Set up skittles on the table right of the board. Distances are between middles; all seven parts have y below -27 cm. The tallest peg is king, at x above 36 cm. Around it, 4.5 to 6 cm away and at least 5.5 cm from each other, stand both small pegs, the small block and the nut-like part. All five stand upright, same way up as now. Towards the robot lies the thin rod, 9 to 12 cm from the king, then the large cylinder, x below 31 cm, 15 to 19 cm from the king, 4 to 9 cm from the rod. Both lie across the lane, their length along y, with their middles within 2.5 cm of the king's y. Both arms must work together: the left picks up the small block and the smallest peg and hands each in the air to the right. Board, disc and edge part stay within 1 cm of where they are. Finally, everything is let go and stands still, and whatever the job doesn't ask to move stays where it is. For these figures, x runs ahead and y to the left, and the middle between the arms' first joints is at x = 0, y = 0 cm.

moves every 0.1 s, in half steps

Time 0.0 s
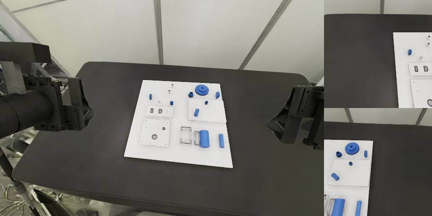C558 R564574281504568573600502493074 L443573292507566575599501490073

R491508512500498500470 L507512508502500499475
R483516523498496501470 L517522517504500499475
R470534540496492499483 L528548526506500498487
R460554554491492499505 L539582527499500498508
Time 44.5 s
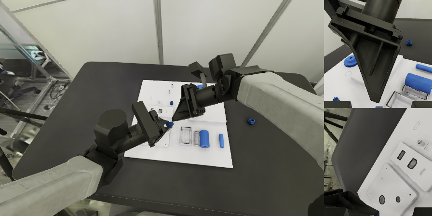C558 R504605302417555508552574543024 L501608299584524549546517413017

R488512483
R489512481
R490512482
R491512482
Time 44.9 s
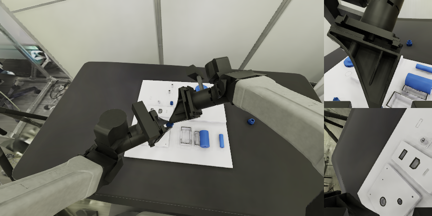C558 R501607302416554507552575542024 L501608299584524549546517413017

R495506485
R499502485
R500500487
R500500487
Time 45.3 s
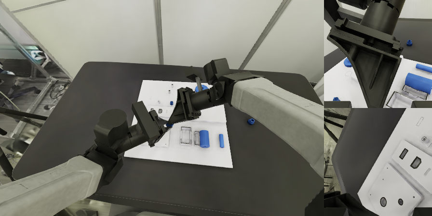C558 R501607301416554507552575541024 L501608299583524549546517413017

R502500487
R502500487
R500496489
R501490496 L503496501
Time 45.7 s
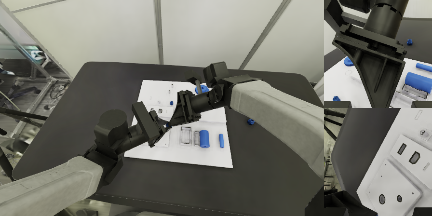C558 R501609300416555506552576539024 L500608299583525550547517413017

R500484500 L503496501
R500484500 L503496501
R500484500
R501488502 L503496501
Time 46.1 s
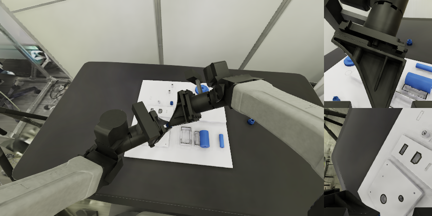C558 R501608299416554506552575540024 L501608299583525549547517413017

R501492502 L501496502
hold
hold
L501496502
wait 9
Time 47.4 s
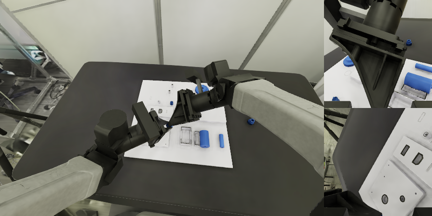C558 R501607299416554506552575540024 L501608299584525549546517413017

R501500502502500499483
R498500501502500499483
hold
hold
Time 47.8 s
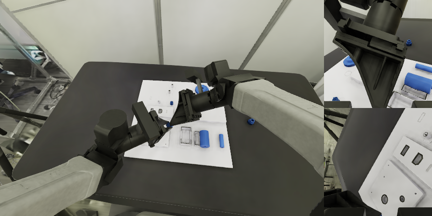C558 R501607300416554506552575541006 L501608299584525549546517413017

hold
hold
R500500500500500500507
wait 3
R500502500500500500505
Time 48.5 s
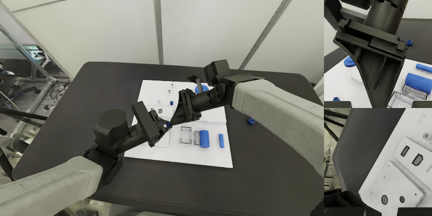C558 R501607300416554507552575541006 L501608299583524549547517413017

hold
hold
hold
hold
L500500500500500500525
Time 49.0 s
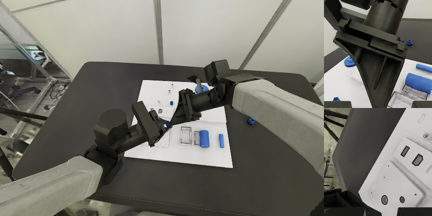C558 R501607300416554507552575541006 L501608299583524549546517413019

L502500499500500500525
L500502500500500500521
L499504498
L499506496
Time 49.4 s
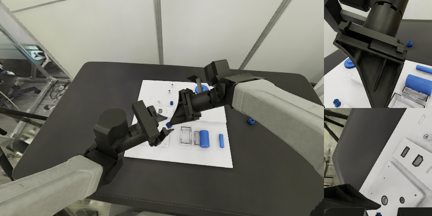C558 R501607300416554507551575541006 L501607299584524549546517413043

L499506498
L497506499
L497506499
L499506498
R508496499 L499506496
R514488504 L499506498
R526476508 L497506497
R532464518 L497506497
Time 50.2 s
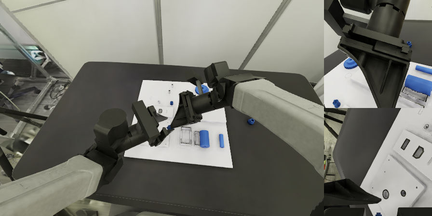C558 R502607297417555503552576538006 L501607299584524548545517413043

R530462530510500503500 L497506499
R531464534512502504500 L496506499
R529472528508500504500 L496506499
R526472525507500502500 L497506499
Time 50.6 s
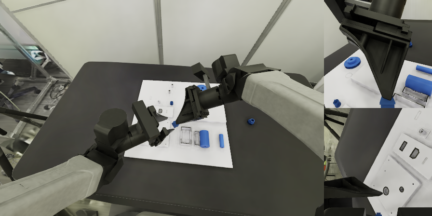C558 R506603299417555504553576538006 L501607299584524549546517413043

R523476530510500503500 L497506497
R519486525507500502500 L497506497
R518490521 L497504499
R519492523 L500502500
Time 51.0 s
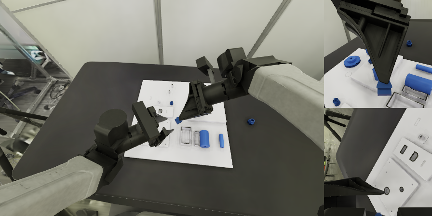C558 R508599300417555506552575540006 L501607299584524549546517413043

R519494525
R519498525
R514506523
R511512519
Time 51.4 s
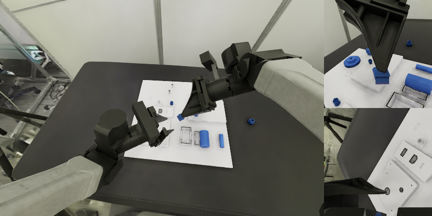C558 R510596301417555507552574542006 L501607299584524549546517413043

R508516516
R508516516
R508514516
R508514516
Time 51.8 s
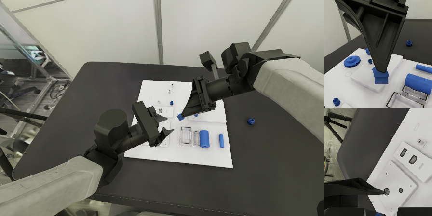C558 R510596302416555507552575542006 L501607299584524549546517413043

R507512513
R503506508
R499500504
R499498503
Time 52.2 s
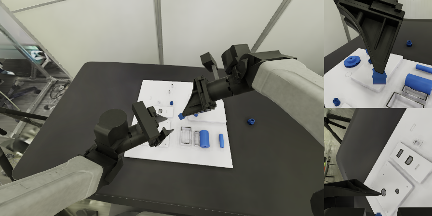C558 R511598303416554507552575541006 L501607299584524549546517413043

hold
hold
hold
R514504497501502496500 L494506513492496503500
R530506494501504491500 L487512528482490504500
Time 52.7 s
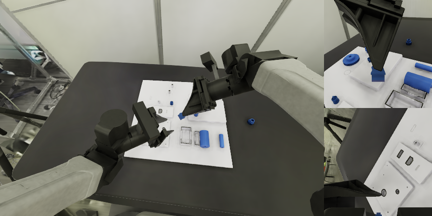C558 R511598303416554507552575541006 L500609298583528548546514413043

R557510488502508480500 L482514546477484506500
R581514484503512471500 L480504569476476504500
R572510483505510473500 L483502559482480502500
R575502478509510471500 L484506550484482502500
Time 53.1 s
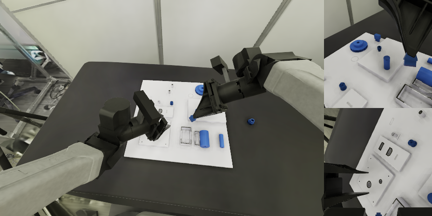C558 R521602303422562510561570537006 L497611305577537551553506416043

R578494475510508469500 L487508543484484502500
R584494473510510467500 L487508543484484502500
R593496474511512464500 L491502535491488499500
R596502471508512461500 L495498527497492499500
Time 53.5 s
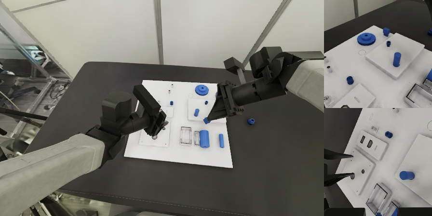C558 R534602301432571516571560536006 L496613308574542553558501419043

R592502472508510463500 L498498518
R591504470508510461500 L500498517
R595504469506512462500 L502498516
R591502470506512462500 L502498516
